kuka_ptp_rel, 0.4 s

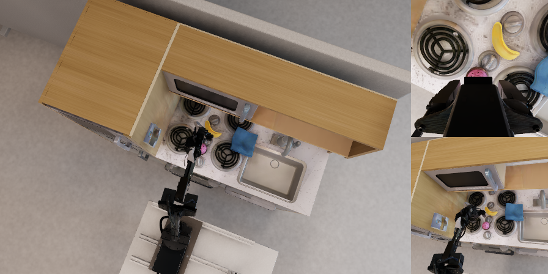R joints 6 22 10 3 51 -24, 363 41 199, 10 3 -99, 48 -88 2, 49. Camera 171 -56 1433, 16 6 -98, 33 -94 -1

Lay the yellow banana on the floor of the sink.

PTP_REL {A1 -0.97, A2 18.25, A3 -21.79, A4 -0.54, A5 6.76, A6 -14.54}
GRIP(43.2)
